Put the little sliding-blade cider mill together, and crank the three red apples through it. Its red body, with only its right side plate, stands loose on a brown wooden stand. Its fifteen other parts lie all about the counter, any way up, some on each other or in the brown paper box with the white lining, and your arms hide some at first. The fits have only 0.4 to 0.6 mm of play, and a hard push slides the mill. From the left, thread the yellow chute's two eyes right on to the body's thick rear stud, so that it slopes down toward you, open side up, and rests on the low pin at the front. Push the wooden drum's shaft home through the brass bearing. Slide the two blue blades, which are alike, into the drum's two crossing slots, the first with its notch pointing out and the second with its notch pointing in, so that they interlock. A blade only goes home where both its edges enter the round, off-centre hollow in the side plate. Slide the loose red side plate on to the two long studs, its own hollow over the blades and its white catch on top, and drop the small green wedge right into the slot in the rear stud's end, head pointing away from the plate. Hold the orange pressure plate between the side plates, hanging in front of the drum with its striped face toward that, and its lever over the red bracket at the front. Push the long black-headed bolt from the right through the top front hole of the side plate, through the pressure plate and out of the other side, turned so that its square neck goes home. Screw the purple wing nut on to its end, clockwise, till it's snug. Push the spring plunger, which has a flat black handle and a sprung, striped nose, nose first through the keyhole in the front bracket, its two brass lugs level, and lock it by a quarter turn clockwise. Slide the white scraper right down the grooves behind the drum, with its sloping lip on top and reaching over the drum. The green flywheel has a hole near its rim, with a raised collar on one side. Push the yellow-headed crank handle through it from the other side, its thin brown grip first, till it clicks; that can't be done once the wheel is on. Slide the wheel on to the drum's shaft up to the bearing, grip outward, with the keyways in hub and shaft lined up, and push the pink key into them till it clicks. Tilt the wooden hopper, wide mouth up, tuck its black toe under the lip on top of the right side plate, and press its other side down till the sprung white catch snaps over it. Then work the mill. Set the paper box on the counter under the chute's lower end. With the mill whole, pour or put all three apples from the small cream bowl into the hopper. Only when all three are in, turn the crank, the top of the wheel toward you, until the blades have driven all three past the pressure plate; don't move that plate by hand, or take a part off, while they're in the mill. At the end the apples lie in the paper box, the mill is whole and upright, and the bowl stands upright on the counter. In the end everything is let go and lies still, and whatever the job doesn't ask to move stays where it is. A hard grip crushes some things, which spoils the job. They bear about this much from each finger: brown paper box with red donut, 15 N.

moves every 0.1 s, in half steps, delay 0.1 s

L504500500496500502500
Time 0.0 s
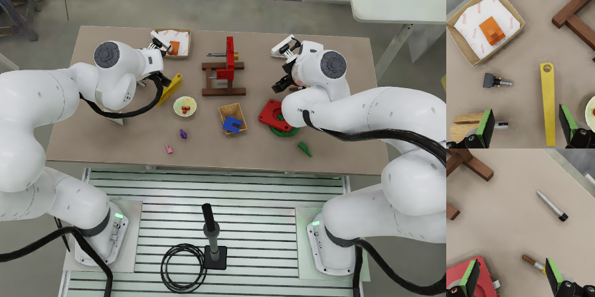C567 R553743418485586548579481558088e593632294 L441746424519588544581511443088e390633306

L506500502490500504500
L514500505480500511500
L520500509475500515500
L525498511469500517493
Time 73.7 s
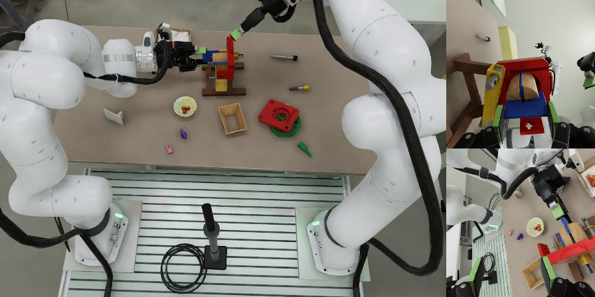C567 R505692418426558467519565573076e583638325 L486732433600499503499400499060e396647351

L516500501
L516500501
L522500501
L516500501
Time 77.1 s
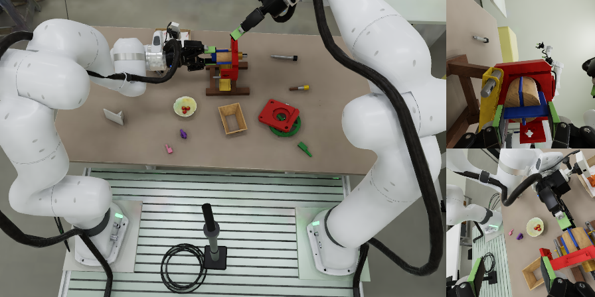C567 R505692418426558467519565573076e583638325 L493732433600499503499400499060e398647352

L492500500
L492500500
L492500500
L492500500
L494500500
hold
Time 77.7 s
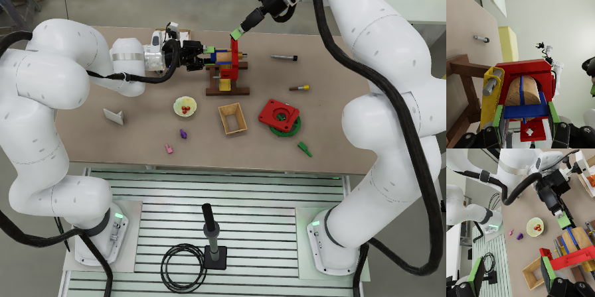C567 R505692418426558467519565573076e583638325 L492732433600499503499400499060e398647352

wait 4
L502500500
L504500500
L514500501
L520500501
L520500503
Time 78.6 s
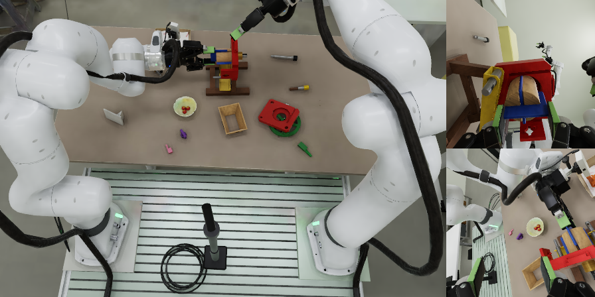C567 R505692418426558467519565573076e583638325 L494732433600499502499400499060e398647352

L516502501
L520502501
L526502501
L524502501
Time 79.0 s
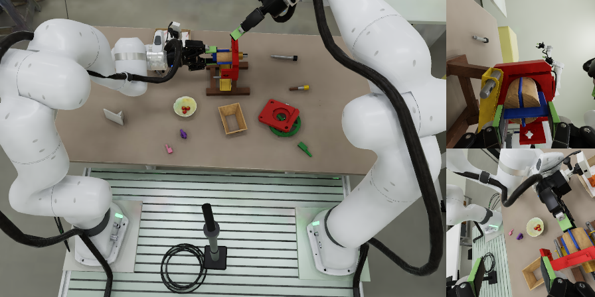C567 R505692418426558467519565573076e583638325 L495732433600499503499400499060e398648352

L520502501
L518502501
L516502501
L516502501
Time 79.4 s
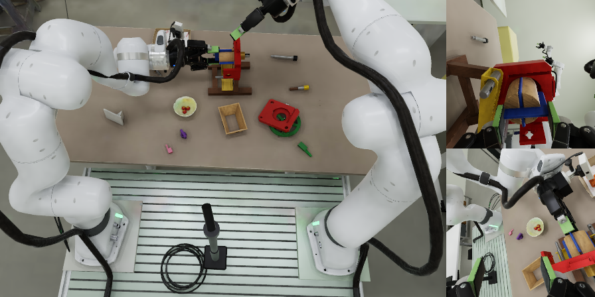C567 R505692418426558467519565573076e583638325 L496732434600499503499400499060e399648352

L512502499
L512502499
L512502499
L512502499
L512502499
L512502499
L512502499
L512502499
L512502499
L512502499
L512502499
L510502500
L506502500
L500500500
L496500500
L494500500
L490500500
L488500501
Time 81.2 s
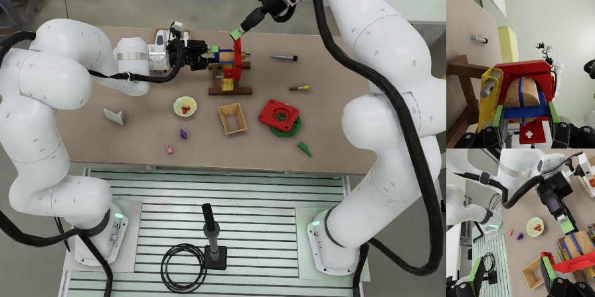C567 R505692418426558467519565573076e583638325 L496732434600499503499400499060e399648352

L492500500
hold
hold
hold
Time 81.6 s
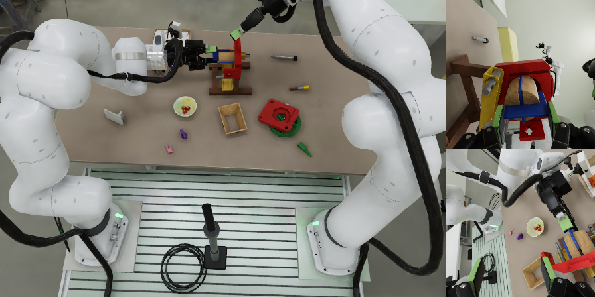C567 R505692418426558467519565573076e583638325 L494732434600499503499400499060e398648352

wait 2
L502502500
L504502500
L514502501
L520502501498500500490
L518502501
L514500501
L520500501
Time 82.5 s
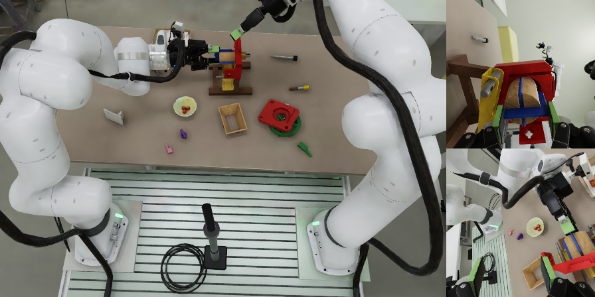C567 R505692418426558467519565573076e583638325 L496732434600500503500400500060e399648353

L526500501
L522500501
L516500499
L514500499
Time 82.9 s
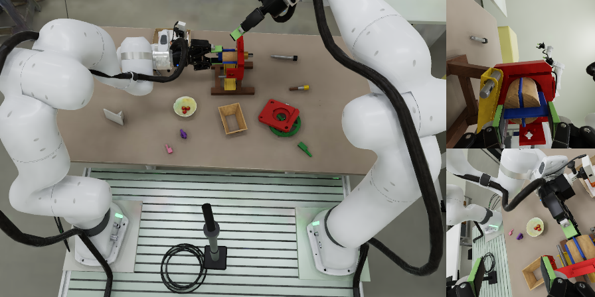C567 R505692418426558467519565573076e583638325 L499732434600500503500400500060e400648353

L514500499
L512500499
L510500500
L508500500
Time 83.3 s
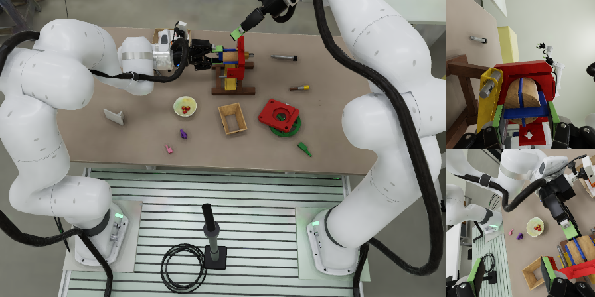C567 R505692418426558467519565573076e583638325 L500732434600500503500400500060e400648353

L508500500
L508500500
L506500500
hold
hold
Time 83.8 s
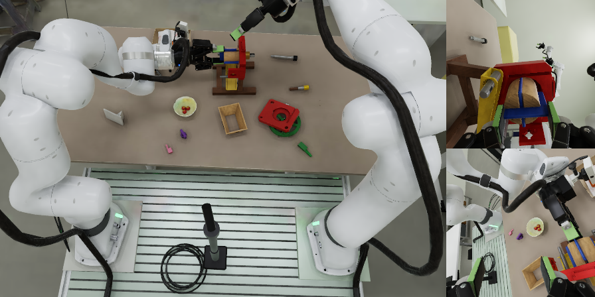C567 R505692418426558467519565573076e583638325 L500732434600500503500400500060e400649353

hold
L498500500
L494500500
L490500500
L484500501
L484500501
L486502501
L492502500
L492500500
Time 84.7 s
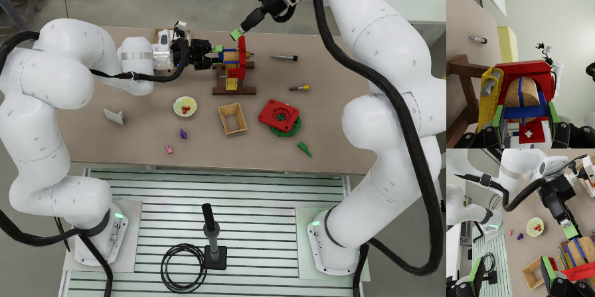C567 R505692418426558467519565573076e583638325 L499732434600499503499400500060e400649353

L492502500
L492502500
L494500500
L496500500
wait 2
